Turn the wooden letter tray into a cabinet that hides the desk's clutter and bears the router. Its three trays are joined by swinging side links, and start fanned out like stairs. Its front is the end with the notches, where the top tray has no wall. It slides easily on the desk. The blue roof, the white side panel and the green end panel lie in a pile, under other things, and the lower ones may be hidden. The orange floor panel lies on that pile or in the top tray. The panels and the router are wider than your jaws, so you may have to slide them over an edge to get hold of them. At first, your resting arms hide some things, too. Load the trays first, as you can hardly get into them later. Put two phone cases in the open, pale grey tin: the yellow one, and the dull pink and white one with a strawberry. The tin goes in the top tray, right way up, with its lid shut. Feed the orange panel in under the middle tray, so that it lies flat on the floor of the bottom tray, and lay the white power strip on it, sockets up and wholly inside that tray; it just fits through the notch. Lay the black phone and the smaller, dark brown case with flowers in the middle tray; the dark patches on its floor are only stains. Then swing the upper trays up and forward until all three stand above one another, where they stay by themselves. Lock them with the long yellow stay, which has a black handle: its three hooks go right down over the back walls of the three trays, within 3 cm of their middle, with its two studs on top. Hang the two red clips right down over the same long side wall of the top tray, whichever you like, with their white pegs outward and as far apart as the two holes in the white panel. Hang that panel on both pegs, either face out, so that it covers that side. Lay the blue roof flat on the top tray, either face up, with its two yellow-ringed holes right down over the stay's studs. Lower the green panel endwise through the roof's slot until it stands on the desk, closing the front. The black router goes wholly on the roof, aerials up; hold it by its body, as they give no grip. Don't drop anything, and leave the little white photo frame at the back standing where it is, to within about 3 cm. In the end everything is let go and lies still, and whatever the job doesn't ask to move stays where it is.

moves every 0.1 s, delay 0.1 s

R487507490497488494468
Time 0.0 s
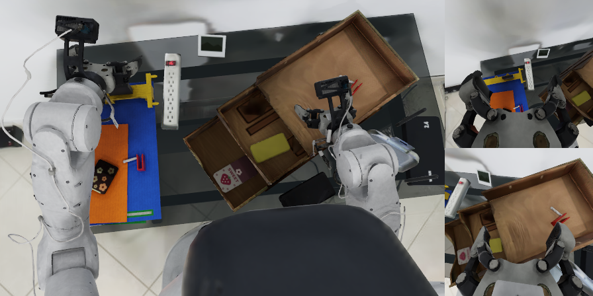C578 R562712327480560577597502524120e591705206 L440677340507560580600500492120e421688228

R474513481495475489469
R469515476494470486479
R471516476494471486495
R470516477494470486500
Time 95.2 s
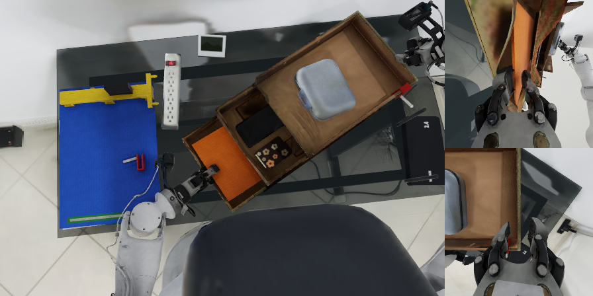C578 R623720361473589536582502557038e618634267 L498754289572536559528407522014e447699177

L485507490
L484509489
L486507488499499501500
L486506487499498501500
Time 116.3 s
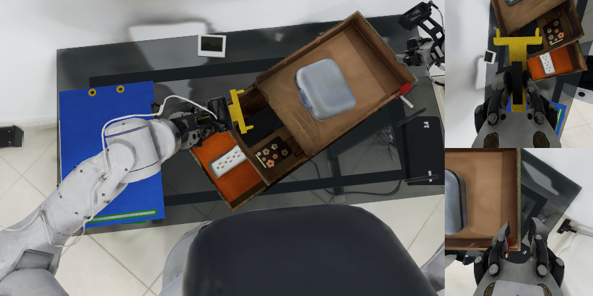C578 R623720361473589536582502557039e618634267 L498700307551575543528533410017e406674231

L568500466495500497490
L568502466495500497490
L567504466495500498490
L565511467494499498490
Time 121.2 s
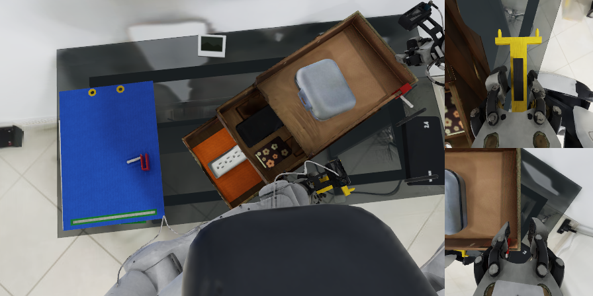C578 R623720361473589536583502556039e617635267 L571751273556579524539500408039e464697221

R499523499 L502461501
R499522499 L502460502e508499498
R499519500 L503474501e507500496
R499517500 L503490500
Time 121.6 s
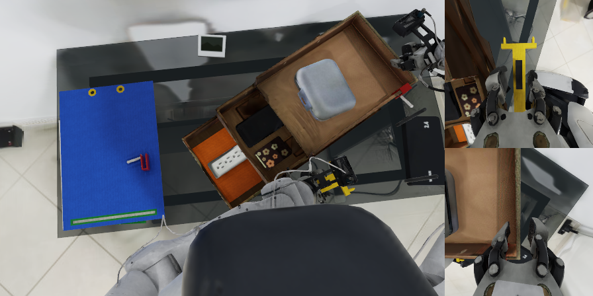C578 R623728361473589536582502556039e615640268 L571739273556579524539501408039e464697221

R499510500
R499504500
hold
hold
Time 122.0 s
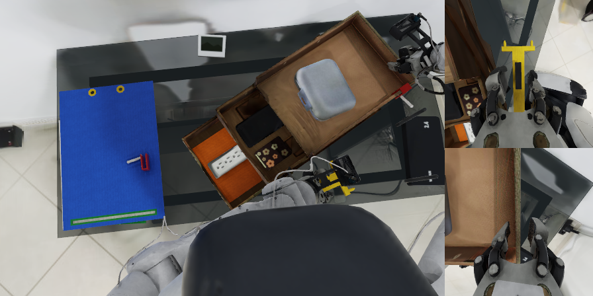C578 R623731361473590535583502556039e614643269 L572737273557579524539500408039e465697220

hold
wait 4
L484488501493488498460
L468475503485475494460
L455474504483471491473
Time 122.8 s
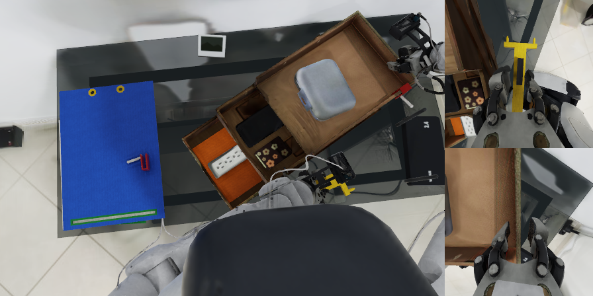C578 R623731361473590536582502557039e613643269 L567735274555580526550494414017e464698217

L447482504483471491493
L437492504483471492500
L433497505484472492500
L429504505485474493500
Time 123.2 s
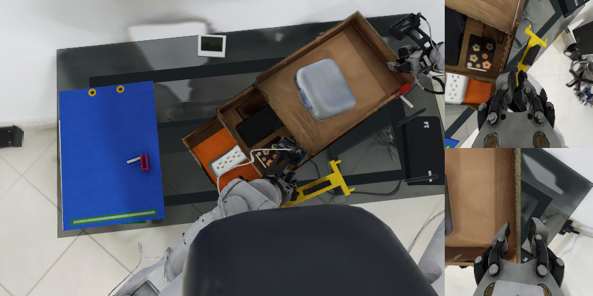C578 R623731361473590536582502557039e613643269 L545729275553580529577468445000e457702204

L429509506486475493500
L428515506485474494500
L428518506485473494500
L431523505484472493500e481495474
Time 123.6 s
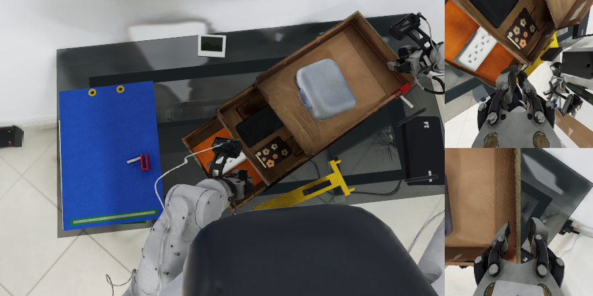C578 R623731361473590536582502557039e613643269 L516733277551581530586452484000e448702190

L434528505484471493500e483495479
L441535506484471495500
L450539504483471494500
L471535503487479495500
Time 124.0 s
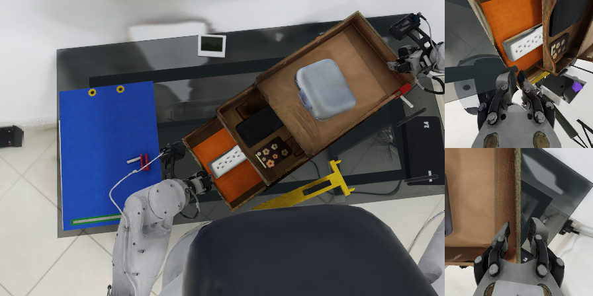C578 R623731361473590536582502557039e613643269 L492745279547583531578445530000e444700181

L485529503492487497500e503500499
L499527504497494498500e501501503
L502529506499497500500
L507525505
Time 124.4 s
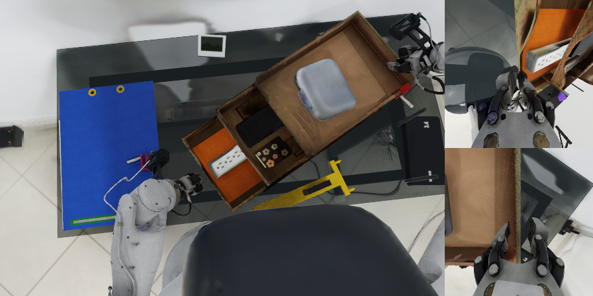C578 R623731361473590536582502557039e613643269 L486758280545584531569446547000e447700181

L509520505
L509512506
L510506506
L507501505
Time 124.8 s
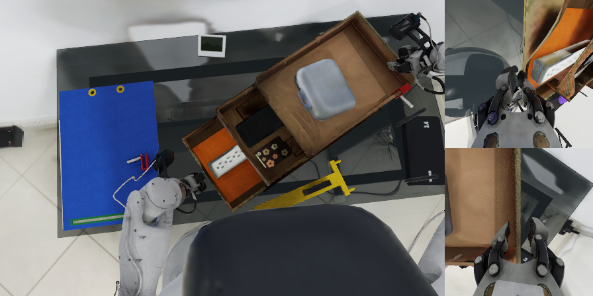C578 R623731361473590536582502557039e613643269 L488765281545584531569446549000e450701182

L504500503
L501499502
L501499502
L501499502
L501499502
L501499502
L501499502
hold
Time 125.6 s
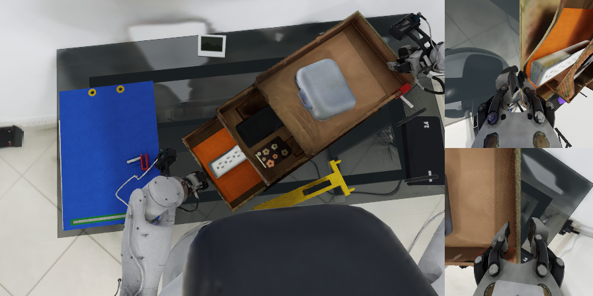C578 R623731361473590536582502557039e613643269 L489765282545584531569446548000e451701183

hold
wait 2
R501500500500500500460
R501500500500500500460
R500500500500500500473
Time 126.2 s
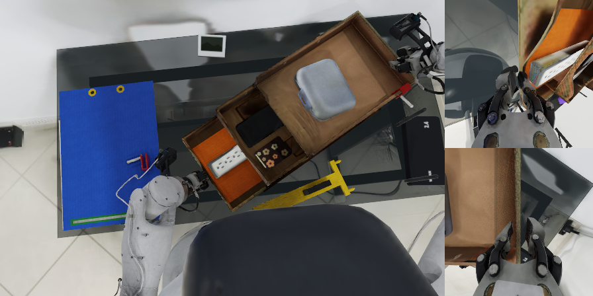C578 R623731361473589535582503557018e613643269 L490765282545584531569446548000e451701184

R501500500500501499492
R501500500500501499491
R501500500500500500491
hold
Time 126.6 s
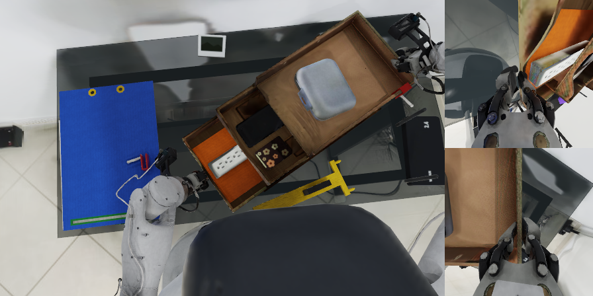C578 R622731361473590535582502557009e614643269 L490765282545584531569446548000e451701184

hold
hold
hold
R499494498
R496488496
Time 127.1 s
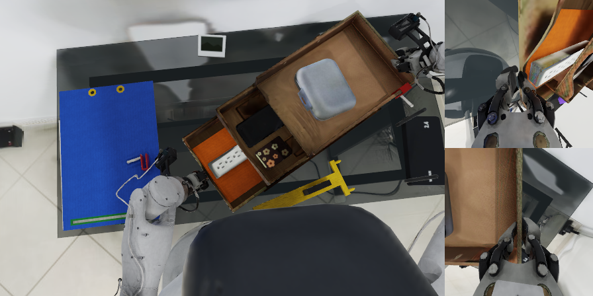C578 R622731361473590535582502557009e614642269 L490765282545584531569446548000e451701184

R493482496
R490477498
R487476498
R486476497
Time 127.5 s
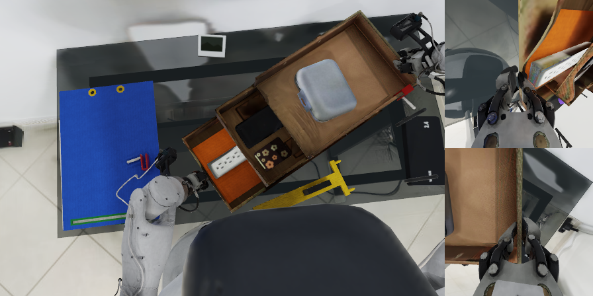C578 R622726358475590535583502556009e619635266 L489765282545584531569446548000e451701184

R482473496
R480471494
R476469492
R475469491e517488479
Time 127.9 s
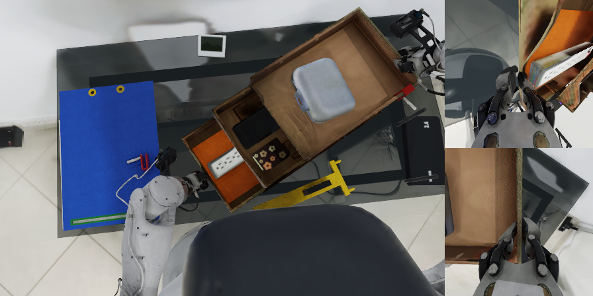C578 R617718355475591535583501556009e624627260 L489765282544584531569446548000e451701184

R472469490e516491478
R470469489
R467470489
R467471488
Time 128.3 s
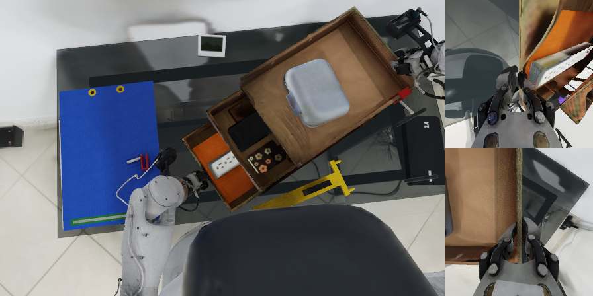C578 R609709349476591534583502555009e630623252 L489765282544584531569446548000e451701184

R467473487
R467474486
R466477485
R465478485
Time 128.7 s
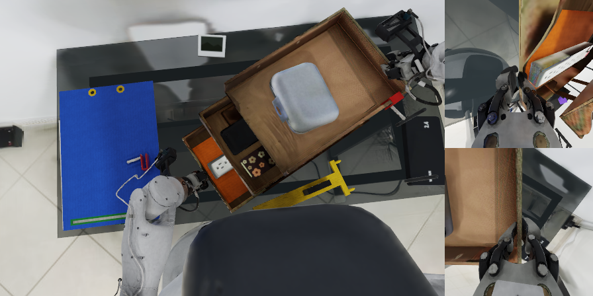C578 R599701343475591534583502555009e633621246 L489765282544584531569446548000e451701184

R465481484e507505489
R464483483e506507490
R464486482
R464488481
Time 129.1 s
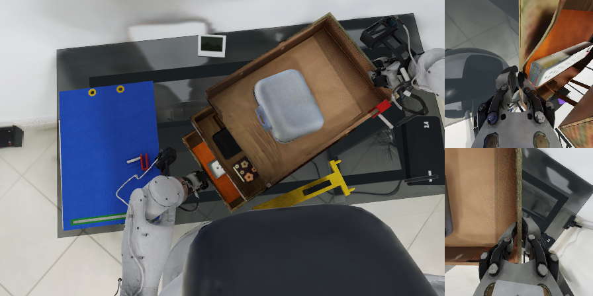C578 R588696336475590535583502555009e636622242 L489765282545584531569446548000e451701184

R465492481
R466494481
R469497482
R473499484
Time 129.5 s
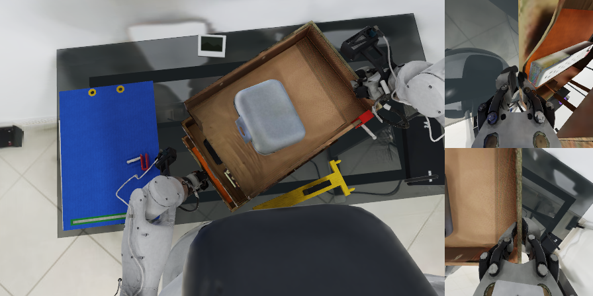C578 R576694329474590536583502556009e637622240 L489765282545584531569446548000e451701184

R478500487
R482500489
R485500491e500504502
R487500492e500505503
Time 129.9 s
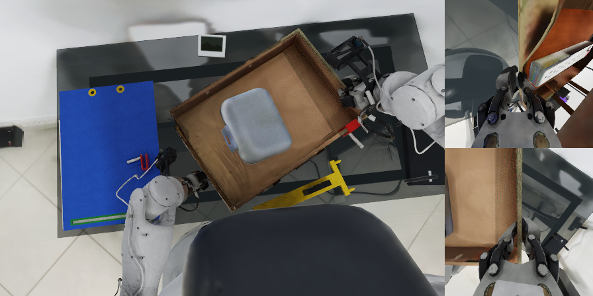C578 R569694324474590536583502556009e636622241 L490765282545584531569446548000e451701184

R491500495
R496499498
R497499498
R497499498
